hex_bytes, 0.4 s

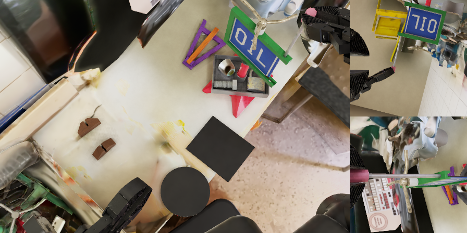R 253 575 378, -40 60 69, -86 1 -51, 18. L -62 666 80, 63 -8 77, -24 -97 10, 19. Camera 1040, 0 95 31, 100 0 0

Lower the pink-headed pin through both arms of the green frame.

8AF80888D800800800FFF800800800800800800D02
